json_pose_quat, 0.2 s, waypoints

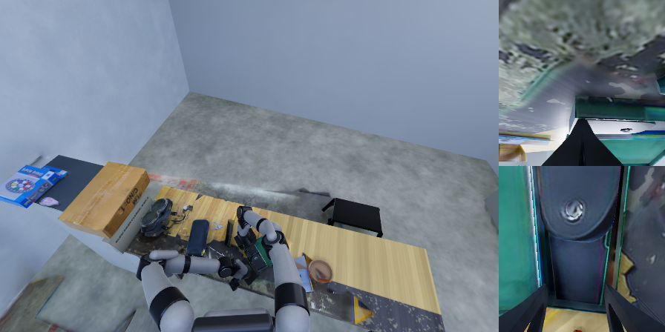R 412 -46 32, -18 -22 -96, -43 90 -13, 48. L 291 -71 29, 29 -45 -84, 84 54 0, 0. Camera -70 -44 1184, 68 -2 -73, -4 -100 -2
{"right": {"position": [0.412, -0.046, 0.032], "rotation": [0.114, 0.209, -0.967, 0.090], "gripper": 0.048}, "left": {"position": [0.291, -0.071, 0.029], "rotation": [0.249, 0.461, 0.841, -0.134], "gripper": 0.000}}

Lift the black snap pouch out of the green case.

{"right": {"position": [0.412, -0.047, 0.027], "rotation": [0.121, 0.213, -0.967, 0.066], "gripper": 0.049}}
